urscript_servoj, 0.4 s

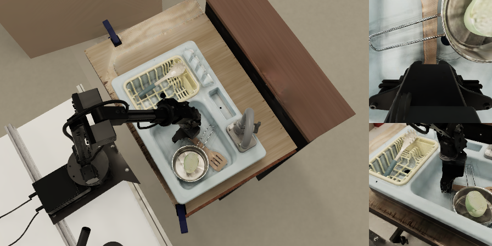R joints -9 9 36 3 42 66, 267 -44 40, 2 0 -100, -98 -22 -2, 24. Camera 110 -278 1031, 16 25 -96, 84 -54 0
servoj([-0.1515, 0.1606, 0.6303, 0.0566, 0.7303, 1.1496])
rq_move(146)

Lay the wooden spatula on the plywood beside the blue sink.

servoj([-0.1475, 0.1102, 0.6505, 0.1051, 0.7864, 0.9921])
rq_move(255)
